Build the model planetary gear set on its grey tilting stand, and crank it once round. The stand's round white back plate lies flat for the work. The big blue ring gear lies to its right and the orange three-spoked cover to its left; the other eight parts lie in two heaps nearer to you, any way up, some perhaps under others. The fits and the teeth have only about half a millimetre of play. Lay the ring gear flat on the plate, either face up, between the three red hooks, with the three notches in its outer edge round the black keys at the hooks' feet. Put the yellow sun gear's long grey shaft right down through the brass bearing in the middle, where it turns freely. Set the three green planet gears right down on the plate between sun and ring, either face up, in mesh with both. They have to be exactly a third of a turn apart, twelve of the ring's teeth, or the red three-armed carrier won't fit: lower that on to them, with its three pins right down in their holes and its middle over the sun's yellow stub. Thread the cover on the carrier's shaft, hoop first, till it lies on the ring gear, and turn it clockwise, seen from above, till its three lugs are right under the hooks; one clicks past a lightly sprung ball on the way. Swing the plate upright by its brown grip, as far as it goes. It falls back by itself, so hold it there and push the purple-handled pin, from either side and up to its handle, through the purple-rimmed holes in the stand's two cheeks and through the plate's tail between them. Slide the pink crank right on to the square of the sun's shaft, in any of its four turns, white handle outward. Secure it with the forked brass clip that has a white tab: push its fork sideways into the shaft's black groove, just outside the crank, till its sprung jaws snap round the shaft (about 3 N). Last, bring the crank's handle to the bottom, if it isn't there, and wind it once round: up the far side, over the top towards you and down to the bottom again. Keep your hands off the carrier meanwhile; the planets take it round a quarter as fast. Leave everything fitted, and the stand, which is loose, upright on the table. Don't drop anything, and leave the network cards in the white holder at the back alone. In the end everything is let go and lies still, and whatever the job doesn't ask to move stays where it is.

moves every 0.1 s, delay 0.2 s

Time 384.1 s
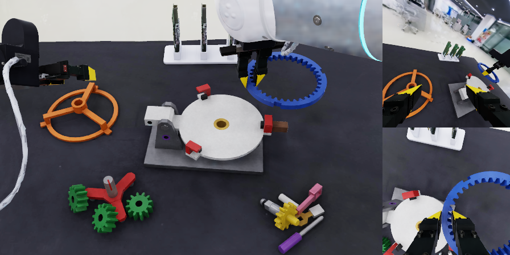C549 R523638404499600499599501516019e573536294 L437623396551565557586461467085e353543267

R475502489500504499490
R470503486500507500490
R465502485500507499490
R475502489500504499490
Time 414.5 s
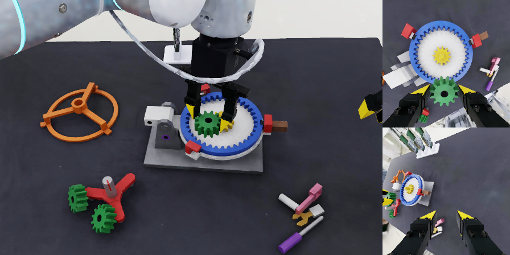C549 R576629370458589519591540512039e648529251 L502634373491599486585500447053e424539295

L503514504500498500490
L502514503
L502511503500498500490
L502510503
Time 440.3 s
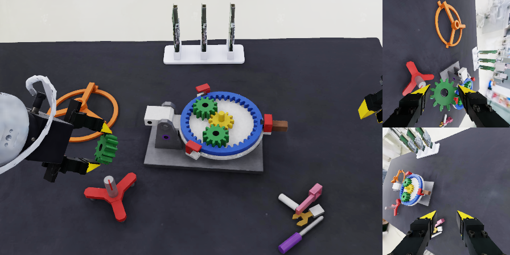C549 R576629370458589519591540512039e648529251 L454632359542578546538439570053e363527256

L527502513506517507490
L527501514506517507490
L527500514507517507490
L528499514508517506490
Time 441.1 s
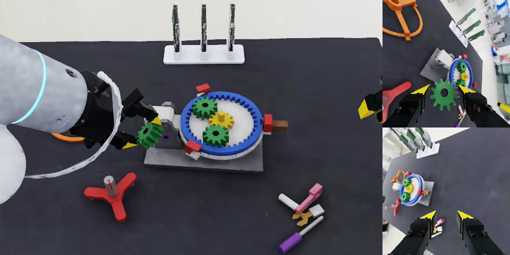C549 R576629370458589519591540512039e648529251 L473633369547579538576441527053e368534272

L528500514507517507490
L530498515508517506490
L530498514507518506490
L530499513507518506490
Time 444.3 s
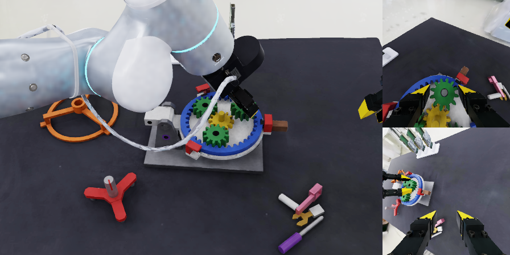C549 R576629370458589519591540512039e648529251 L521641391541588523550499414053e401555304

L500504500501501500490
L499505500
L498507499
L498506499
L499505499
L500504499
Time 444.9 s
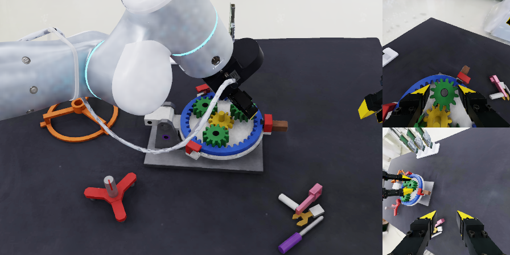C549 R576629370458589519591540512039e648529251 L521642391542588523550500413053e401556305

L500505499
L500506499
L500504499
L500503499
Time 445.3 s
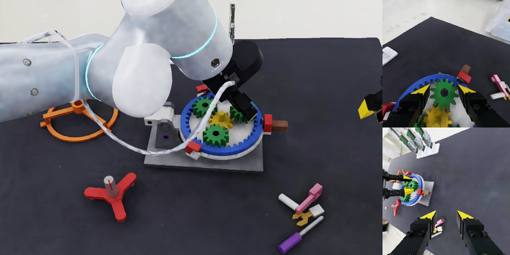C549 R576629370458589519591540512039e648529251 L520644391542588523550500413053e401556305

hold
hold
L500503500501501499490
L500505500
L500506499500500498490
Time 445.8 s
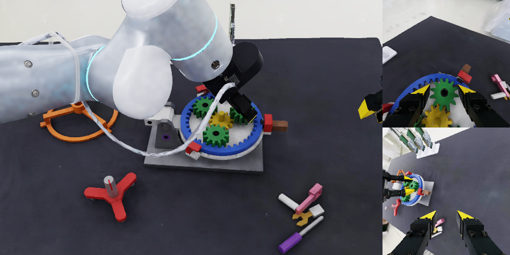C549 R576629370458589519591540512039e648529251 L521644391542588524549500413053e401557305

L500506499501500498490
L500504499500500498514
L500502499500500499506
hold
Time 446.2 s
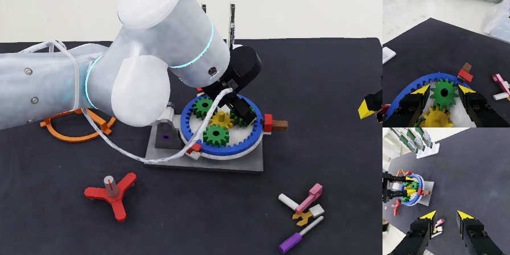C549 R576629370458589519591540512039e648529251 L521646391544586525549500413053e400558306

hold
hold
hold
hold
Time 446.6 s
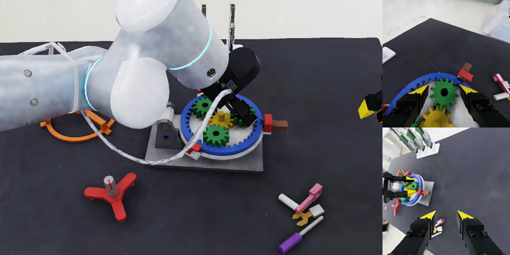C549 R576629370458589519591540512039e648529251 L521647391544586525549500413059e399559306

L497495499
L494489497
L491481496
L489476496
L482474491499495501500
L475475485497490502500
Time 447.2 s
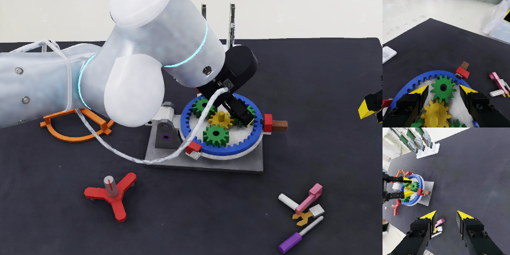C549 R576629370458589519591540512039e648529251 L518644389544586524549499413059e397556304

L478480488498492503500
L475489487499492503493
L471498483498490503493
L466502478497489503500
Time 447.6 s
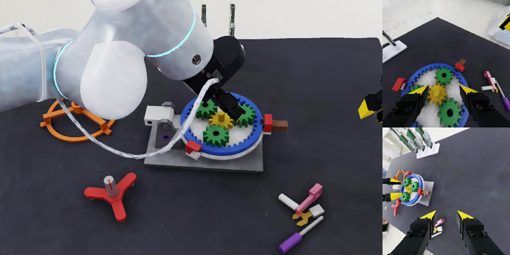C549 R576629370458589519591540512039e648529251 L511637385540588525559497419057e393547298

L475500486498493502500
L475499486498493503500
L472500483497489503500
L467501479497489503500
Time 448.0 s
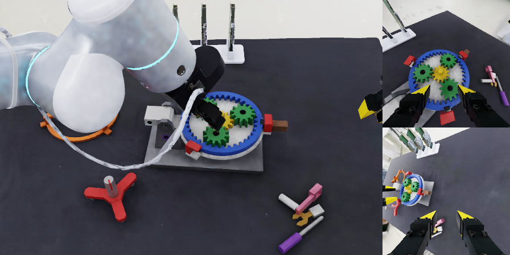C549 R576629370458589519591540512039e648529251 L500638378533591526569495428052e388540291

L476499486499493502500
L475500486498493503492
L472501483497490503492
L468501480497489503495
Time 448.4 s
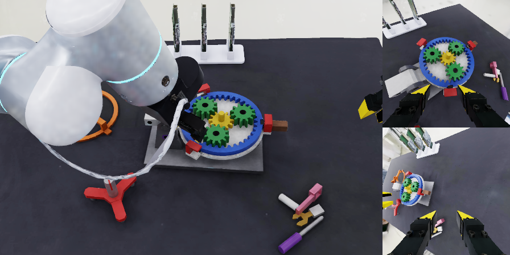C549 R576629370458589519591540512039e648529251 L490639371527593527579495438051e385535284

L477499486498493502500
L476499486498493502500
L472501483497490502500
L467501479497489503500
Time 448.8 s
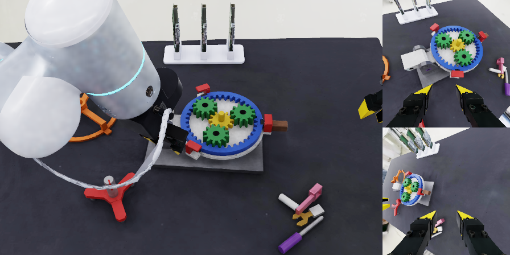C549 R576629370458589519591540512039e648529251 L481641365521594526585495448045e382531279

L476499486498492502500
L477499486498493502492
L472501483497490503492
L469501481497489503500
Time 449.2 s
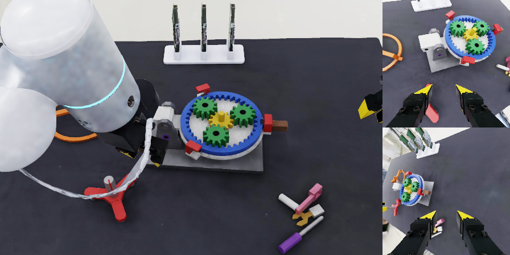C549 R576629370458589519591540512039e648529251 L471642358514596524592496462043e378527271

L477499487499492502500
L481499489499494502500
L483500488498494501500
L484499490498495501500
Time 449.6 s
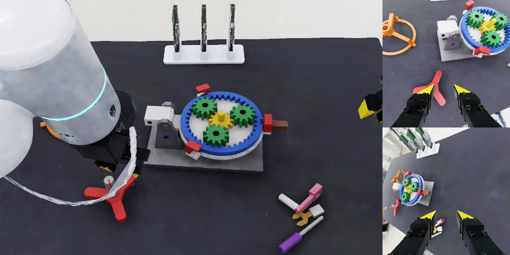C549 R576629370458589519591540512039e648529251 L461643352508597522597498474037e375524265

L486499492499495501500
L489498494500496501500
L491499495499497501500
L493499496
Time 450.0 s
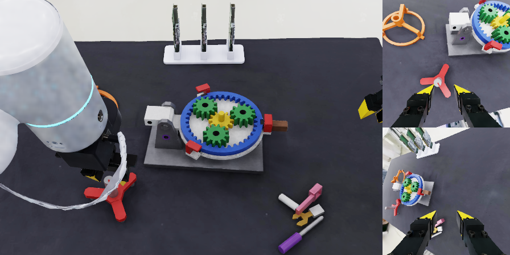C549 R576629370458589519591540512039e648529251 L455644348505598520598499481037e373523261

L494499497500498500500
L494499496500498500500
L494499497500498501500
L495498497500498501500
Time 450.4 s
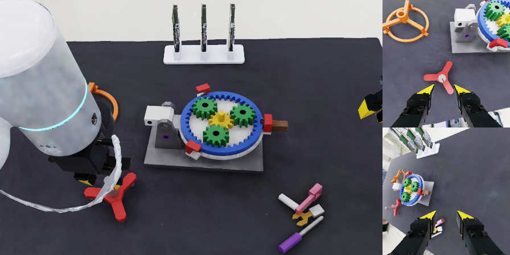C549 R576629370458589519591540512039e648529251 L453644347504598519599499484037e373523259

L497498498
L498498499
hold
hold
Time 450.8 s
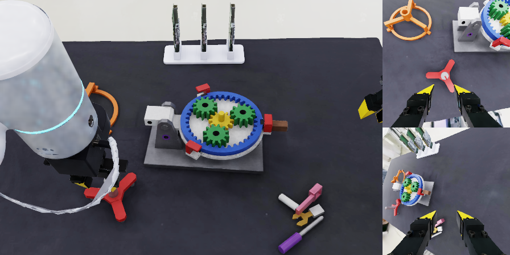C549 R576629370458589519591540512039e648529251 L451644346503598519599500486037e372522258

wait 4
L502508510499492500500
L505516519499484500500
L505525519499489501500
L505530514499495501500
